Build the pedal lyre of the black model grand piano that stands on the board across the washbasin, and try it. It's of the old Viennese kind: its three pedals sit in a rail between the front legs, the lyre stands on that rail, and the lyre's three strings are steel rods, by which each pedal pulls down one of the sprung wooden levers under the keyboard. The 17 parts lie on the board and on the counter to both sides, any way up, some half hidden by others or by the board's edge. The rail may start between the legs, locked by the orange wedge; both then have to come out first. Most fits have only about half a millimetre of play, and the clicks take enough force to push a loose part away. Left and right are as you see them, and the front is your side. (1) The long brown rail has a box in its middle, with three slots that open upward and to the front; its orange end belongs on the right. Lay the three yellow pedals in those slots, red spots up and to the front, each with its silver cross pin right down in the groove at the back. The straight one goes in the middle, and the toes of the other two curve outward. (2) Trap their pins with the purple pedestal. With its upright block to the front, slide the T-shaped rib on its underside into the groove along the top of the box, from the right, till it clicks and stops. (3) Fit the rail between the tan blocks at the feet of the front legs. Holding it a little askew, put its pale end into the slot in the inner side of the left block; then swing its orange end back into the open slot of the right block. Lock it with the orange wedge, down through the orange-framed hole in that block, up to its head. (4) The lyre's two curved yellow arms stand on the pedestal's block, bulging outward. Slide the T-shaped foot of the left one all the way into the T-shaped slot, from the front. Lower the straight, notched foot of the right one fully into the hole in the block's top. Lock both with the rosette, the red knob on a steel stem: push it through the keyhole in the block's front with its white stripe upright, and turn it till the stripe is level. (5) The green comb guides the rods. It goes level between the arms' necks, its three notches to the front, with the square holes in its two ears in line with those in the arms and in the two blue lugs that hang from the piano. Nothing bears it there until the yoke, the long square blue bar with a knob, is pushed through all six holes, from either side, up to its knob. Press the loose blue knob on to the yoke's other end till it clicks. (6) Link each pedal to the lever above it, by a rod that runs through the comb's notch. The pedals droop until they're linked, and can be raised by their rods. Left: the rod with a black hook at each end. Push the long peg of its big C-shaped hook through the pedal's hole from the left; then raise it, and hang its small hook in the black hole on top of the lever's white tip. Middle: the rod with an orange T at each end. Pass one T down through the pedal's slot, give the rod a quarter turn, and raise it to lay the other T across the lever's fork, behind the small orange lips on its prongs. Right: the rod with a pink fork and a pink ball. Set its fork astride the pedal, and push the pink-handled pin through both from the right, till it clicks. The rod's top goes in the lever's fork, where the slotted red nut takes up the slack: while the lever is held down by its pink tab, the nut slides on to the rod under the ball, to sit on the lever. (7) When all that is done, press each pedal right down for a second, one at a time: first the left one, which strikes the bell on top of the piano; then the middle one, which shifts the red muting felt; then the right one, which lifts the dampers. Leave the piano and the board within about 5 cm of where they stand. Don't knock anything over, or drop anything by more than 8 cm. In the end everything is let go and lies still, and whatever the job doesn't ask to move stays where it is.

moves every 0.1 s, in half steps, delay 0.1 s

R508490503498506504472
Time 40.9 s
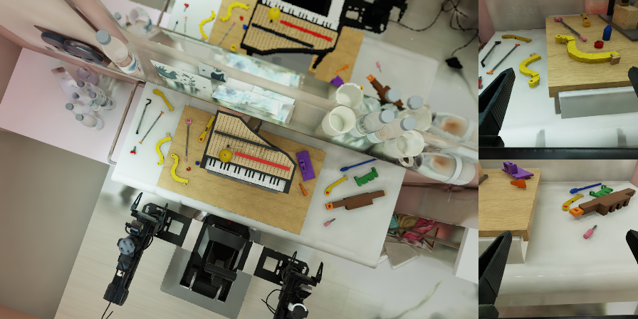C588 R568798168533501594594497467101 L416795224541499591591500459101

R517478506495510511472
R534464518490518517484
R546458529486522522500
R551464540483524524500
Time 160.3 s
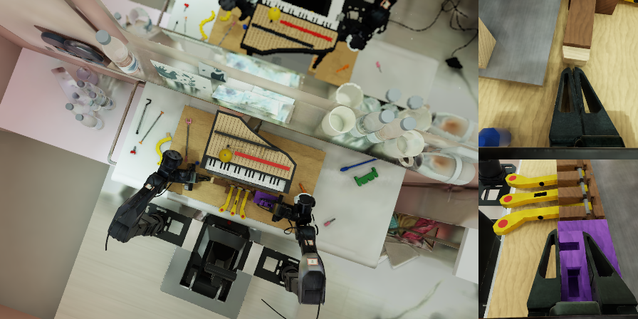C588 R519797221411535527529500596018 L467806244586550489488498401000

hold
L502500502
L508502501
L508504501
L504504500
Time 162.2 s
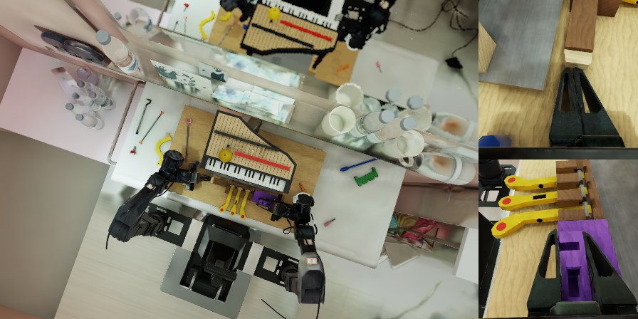C588 R518797222410535527529500596018 L468807244586550489488499401000

R492502501
R490502503
R490502503
R490502503
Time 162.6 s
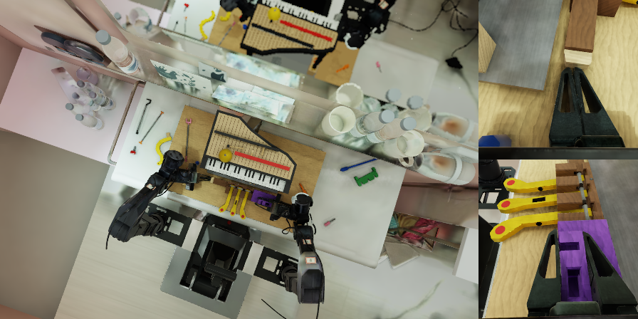C588 R517797223410534527529500596018 L468807244586550489488499401000

R490500503
R490500501
R488500503
R484500504
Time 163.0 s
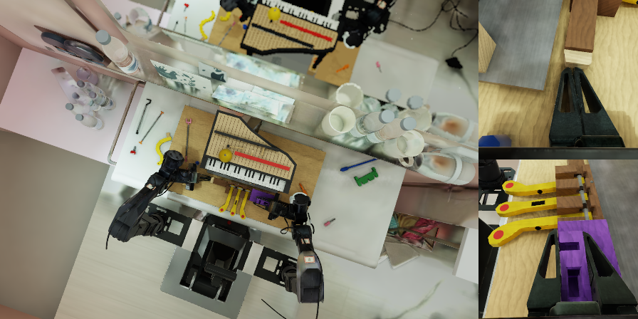C588 R515797223410534527529501596018 L468807244586550489488499401000

R484500504
R484500504
R486500502
R486500502
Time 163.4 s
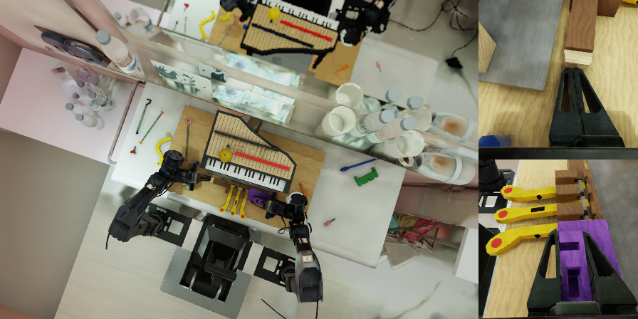C588 R512797224410535527529501596018 L468807244586550489488499401000

R484500504
R486500504
R486500504
R484498504
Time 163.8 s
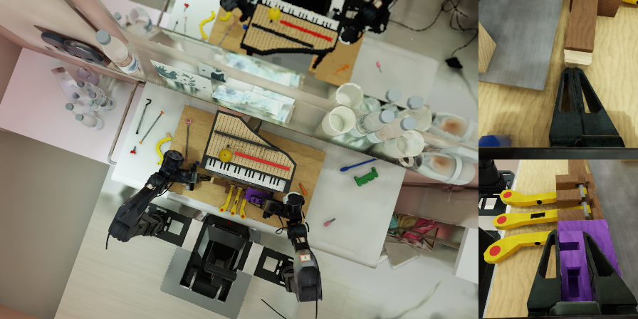C588 R510797225410534527529501596018 L468807244586550489488499401000

R484498504502498500490
R484500504
R485500506
R484500504
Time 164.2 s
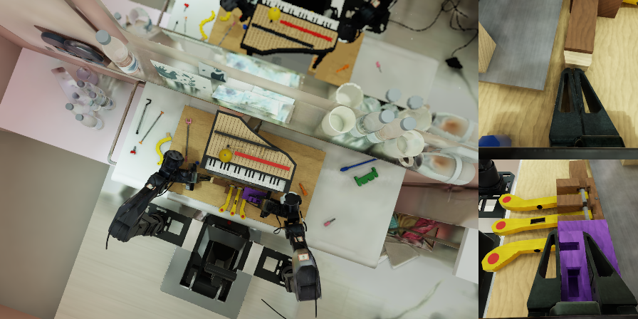C588 R507797225410534527529500596018 L468807244586550489488499401000

R484500504
R482500504
R482500504
R500500500500500500490
